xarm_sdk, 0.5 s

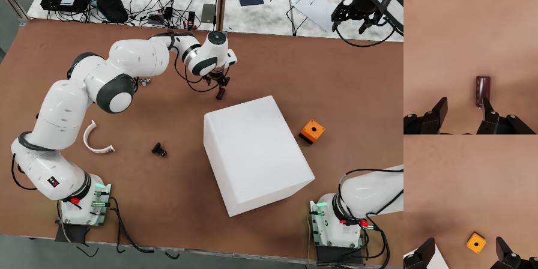R 545 -441 458, 6 -2 -100, -6 -100 2, 89. L 550 8 83, 13 -4 -99, -30 -95 0, 54. Camera -229 21 1134, 43 3 -90, 8 -100 1
right.set_servo_cartesian([545.4, -441.5, 457.8, 179.1, -3.5, -3.2])
right.set_gripper_position(843)
left.set_servo_cartesian([550.1, 8.5, 82.6, -179.7, -7.9, -17.6])
left.set_gripper_position(517)

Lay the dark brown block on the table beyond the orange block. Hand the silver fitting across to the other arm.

right.set_servo_cartesian([543.9, -387.1, 409.6, 179.4, -3.6, -5.9])
right.set_gripper_position(850)
left.set_servo_cartesian([550.8, 69.2, 91.0, -180.4, -8.0, -12.2])
left.set_gripper_position(565)
